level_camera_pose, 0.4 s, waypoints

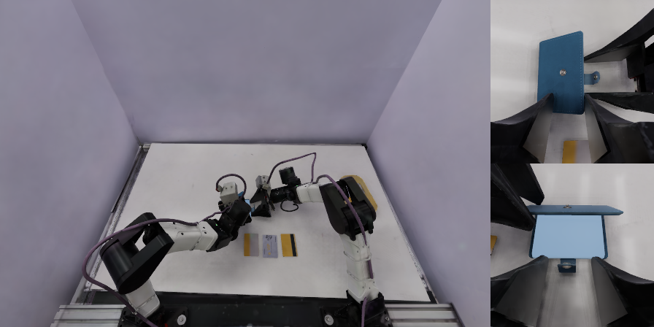R 22 838 507, -95 31 -8, -8 2 100, 54. L -27 796 464, 10 50 86, 95 -30 6, 41. Camera 857, -1 75 66, 100 1 0
R506709377405531492492502600054 L493699366510550586595470506041

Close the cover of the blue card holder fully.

R506709377405532492493502600054 L496699366512550586595468506042
